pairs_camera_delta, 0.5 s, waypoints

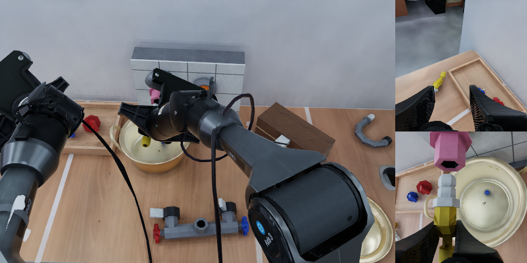R -99 -5 727, -42 12 90, 87 35 35, 20. L -319 -29 628, -59 -3 81, 56 -74 39, 42. Camera 702, 0 -64 -77

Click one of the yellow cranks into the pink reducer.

R: position x=+2 y=-7 z=+6 rotation rx=-0.7 ry=+0.3 rz=-0.6 grip=-20 | L: position x=+0 y=+0 z=+0 grip=+1
